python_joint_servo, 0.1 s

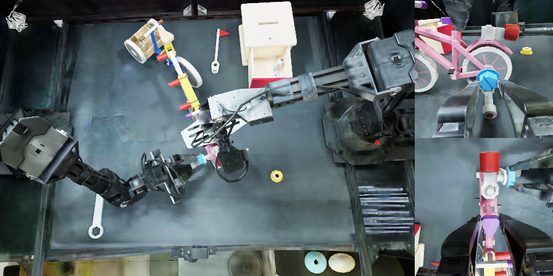R joints 6 14 1 -4 72 -104, -33 -37 124, 6 5 -100, -38 92 2, 23. L joints -32 39 35 -58 -81 18, -80 1 44, 40 -92 -2, -92 -40 -6, 24. Camera -290 -27 914, 30 0 -95, -3 -100 -1
right.servo_j([0.107, 0.245, 0.017, -0.065, 1.251, -1.815])
right.gripper.move(0.023)
left.servo_j([-0.563, 0.685, 0.607, -1.007, -1.408, 0.311])
left.gripper.move(0.024)

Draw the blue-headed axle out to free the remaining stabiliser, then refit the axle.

right.servo_j([0.114, 0.250, 0.003, -0.067, 1.266, -1.822])
right.gripper.move(0.000)
left.servo_j([-0.569, 0.697, 0.594, -1.012, -1.416, 0.313])
left.gripper.move(0.000)
